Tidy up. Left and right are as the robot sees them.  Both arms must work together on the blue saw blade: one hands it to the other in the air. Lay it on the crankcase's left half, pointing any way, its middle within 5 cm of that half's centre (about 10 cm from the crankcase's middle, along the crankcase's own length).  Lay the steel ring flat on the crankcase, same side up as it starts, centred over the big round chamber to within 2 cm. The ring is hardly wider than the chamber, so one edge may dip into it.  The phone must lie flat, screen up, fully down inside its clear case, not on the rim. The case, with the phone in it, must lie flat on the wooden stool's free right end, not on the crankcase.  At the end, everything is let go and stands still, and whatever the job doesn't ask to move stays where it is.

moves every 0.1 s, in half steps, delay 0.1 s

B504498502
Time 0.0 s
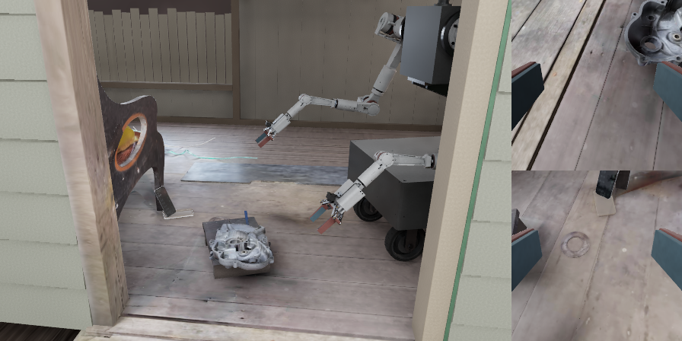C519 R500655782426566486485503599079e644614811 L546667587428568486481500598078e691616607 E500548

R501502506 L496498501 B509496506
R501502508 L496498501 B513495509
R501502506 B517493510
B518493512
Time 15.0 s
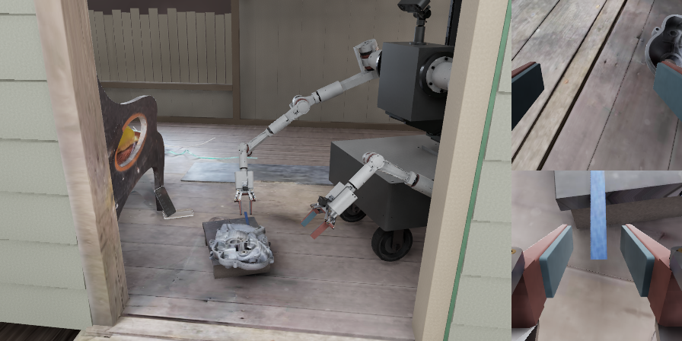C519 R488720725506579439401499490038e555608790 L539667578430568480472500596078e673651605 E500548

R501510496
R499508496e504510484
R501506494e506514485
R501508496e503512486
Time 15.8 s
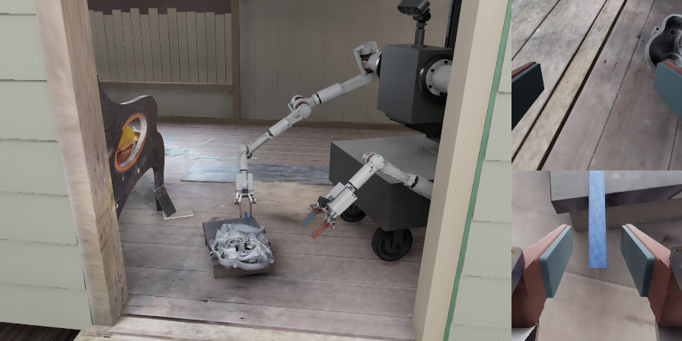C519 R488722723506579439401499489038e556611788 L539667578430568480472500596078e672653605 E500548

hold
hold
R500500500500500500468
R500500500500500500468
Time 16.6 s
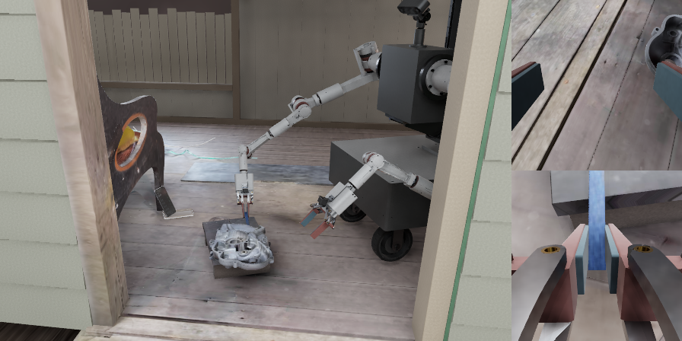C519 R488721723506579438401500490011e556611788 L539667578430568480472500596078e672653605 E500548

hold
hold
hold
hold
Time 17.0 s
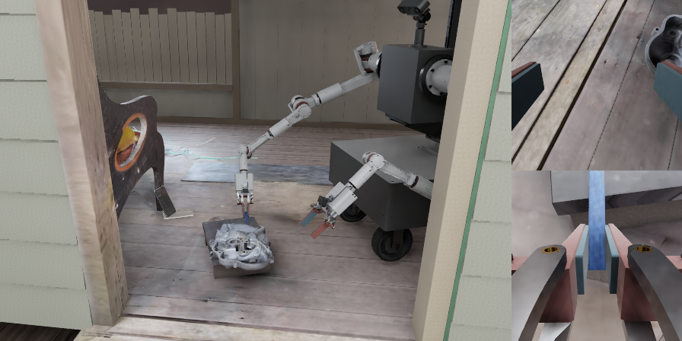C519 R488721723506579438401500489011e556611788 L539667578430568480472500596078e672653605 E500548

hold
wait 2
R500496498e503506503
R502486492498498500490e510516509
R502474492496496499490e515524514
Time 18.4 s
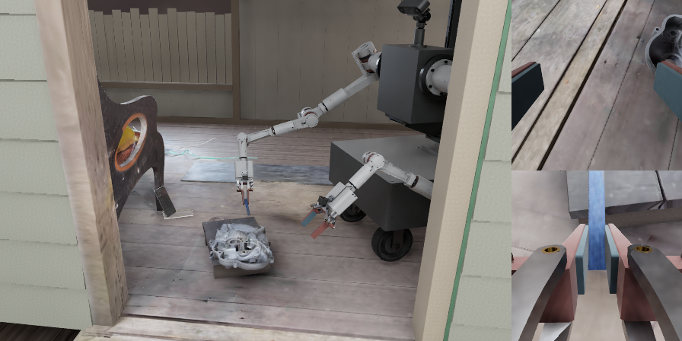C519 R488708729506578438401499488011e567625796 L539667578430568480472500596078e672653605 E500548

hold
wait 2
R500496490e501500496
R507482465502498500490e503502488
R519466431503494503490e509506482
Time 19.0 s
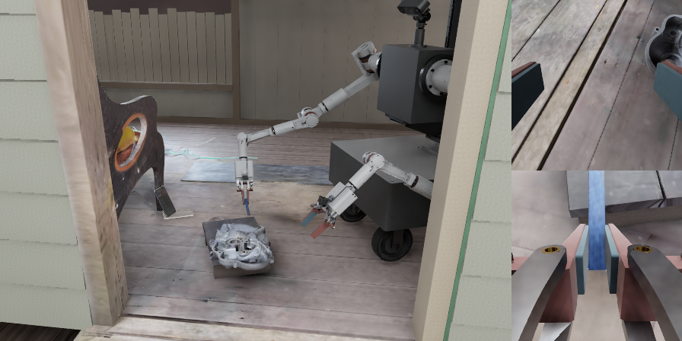C519 R488707729506579439401499489011e567625795 L539667578430568480472500596078e672653605 E500548

R538456396501488504490e512510474
R564450372499482504490e513510470
R594450360500478502490e514510468
R618456362500476500490e513510470
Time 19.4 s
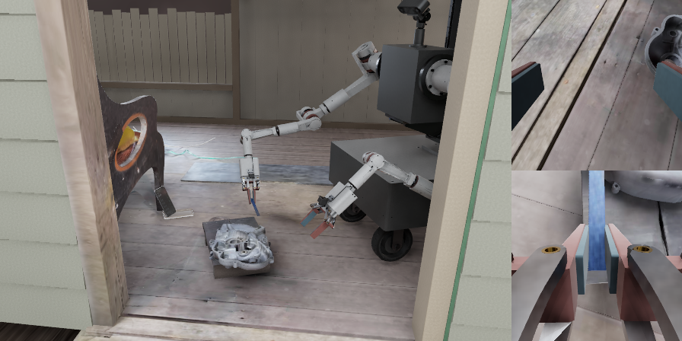C519 R498697705510579440402497480011e570627790 L538667578430568480473500596078e672653605 E500548

R625464378500476498490e512508474
R613476410500478498490e509504480
R572486450500486498490e505502489
R527496482e501500494
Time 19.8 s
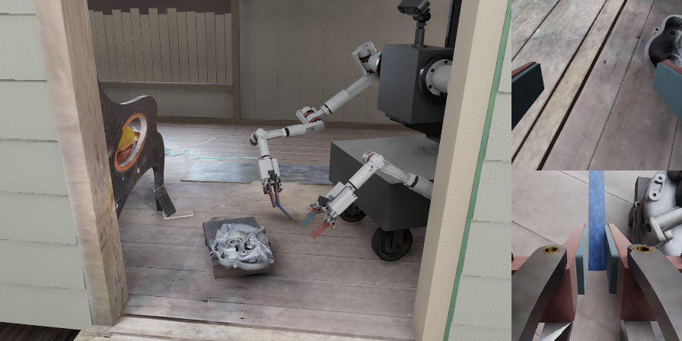C519 R523689681521578442406499465011e572629785 L539667578430568480472500596078e672653605 E500548

R503500497
hold
hold
hold
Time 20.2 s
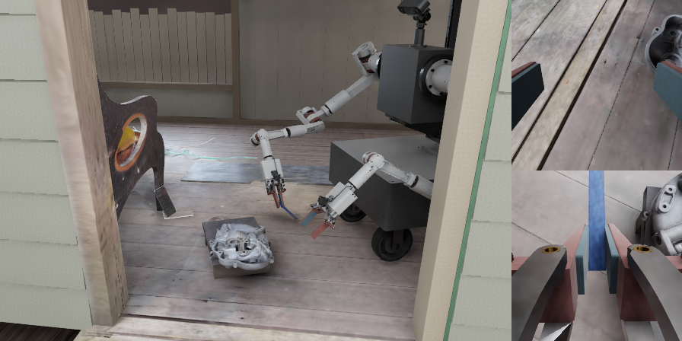C519 R525689680523578442407500463011e572629785 L539666578430568480472500596078e672653605 E500548

B506497503
B510495506
B514492508
B517491510
B517491510
B518491510
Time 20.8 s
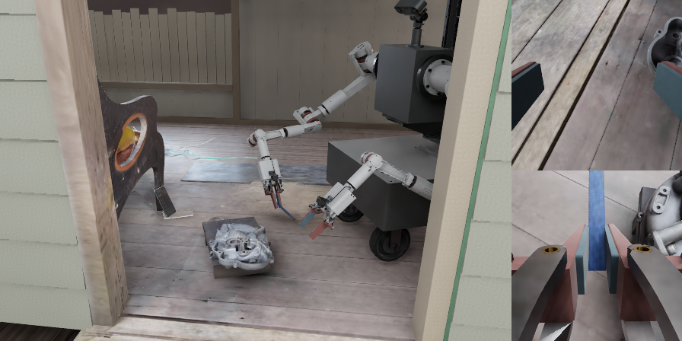C519 R522689679523578442408500462011e568629784 L537666576430568479471500596078e670653605 E500548

B517491510
B517491510
B517491510
B517491510
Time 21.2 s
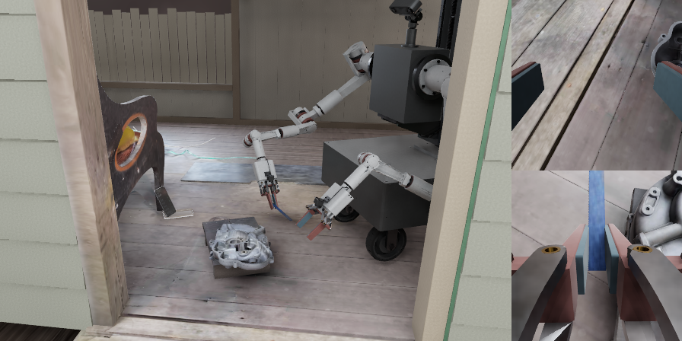C519 R518689677524578443408500460011e562629783 L535666575430568478469500595078e667653606 E500548

B518491511
B518491511
B518491511
B517491510
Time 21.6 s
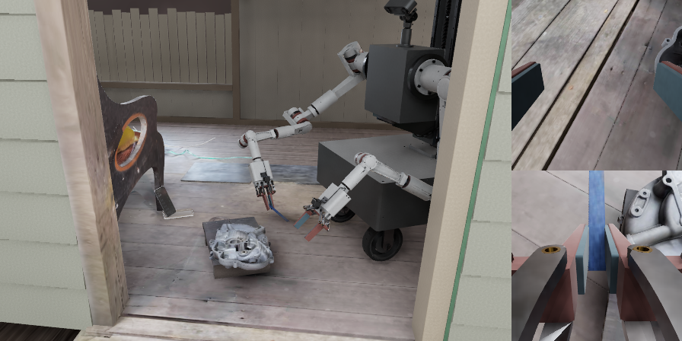C519 R514689675526578443409500458011e556629782 L533666573431568476467500595078e665653607 E500548

B517491510
B517491510
B517491510
B517491511
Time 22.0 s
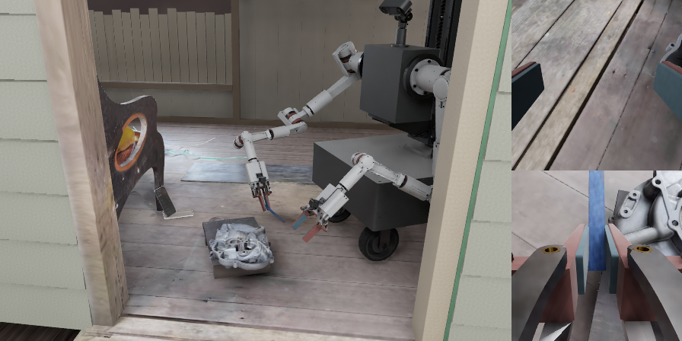C519 R510689672527578444410500457011e550629780 L531666571431568475466500594078e662653608 E500548

B517491511
B517491510
B517491510
B517490510
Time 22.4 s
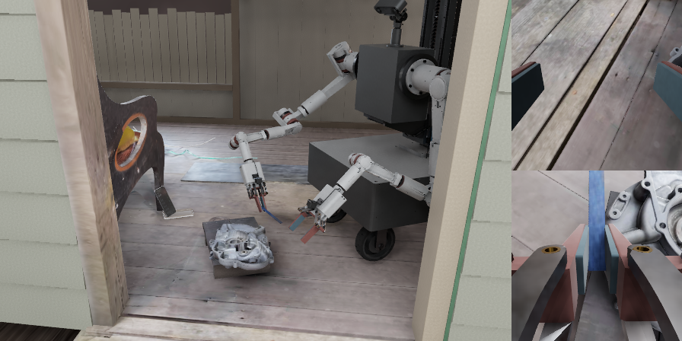C519 R506689670528578444411500455011e544629779 L529666569432568473464500593078e659653609 E500548

B517490510
B517490511
B517491511
B517491511
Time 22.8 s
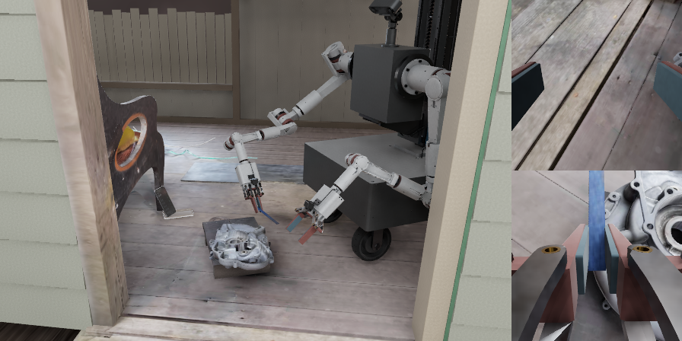C519 R502689668529578445412500453011e538629778 L527666568432568472462500592078e657653610 E500548

B517491510
B517491510
B518491510
B518491510
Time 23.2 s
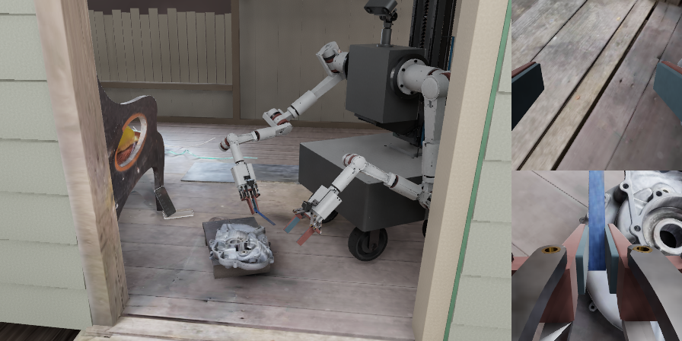C519 R499689666530578445413500451011e532629776 L525666566433568471460500592078e654653610 E500548

B518491510
B517491511
B517491511
B517491511
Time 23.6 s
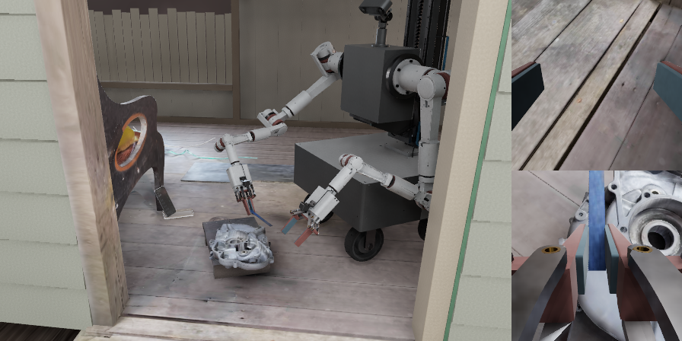C519 R495689663531578446414500450011e526629774 L523666564433568469458500591078e651653611 E500548

B517491510
B517491510
B517491510
B517490510
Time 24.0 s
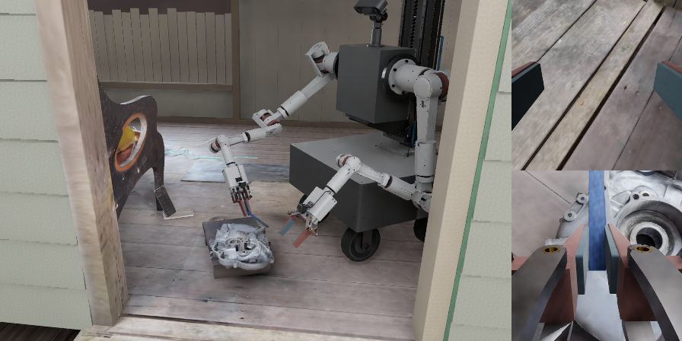C519 R491689661532578447415500448011e520629772 L522666562434568468457500590078e649653611 E500548

B517490511
B517490511
B517491511
B517491510
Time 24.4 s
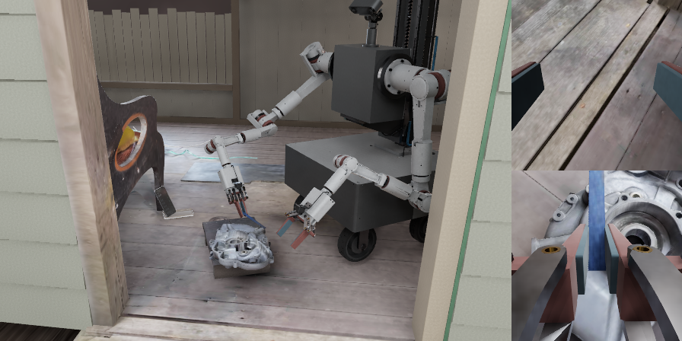C519 R487689658533578447416500446011e514629770 L520666560435568467455500589078e646653612 E500548

B517491510
B517491510
B517491510
B517491510
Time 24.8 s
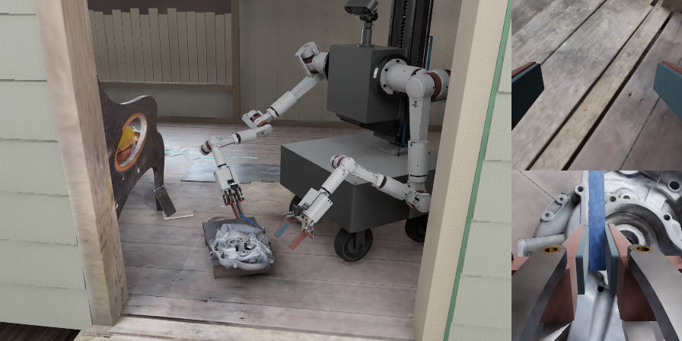C519 R484689655534578448417500445011e508629768 L518666558435568466453500588078e643653612 E500548

B517491511
B517491511
B517491511
B517491510
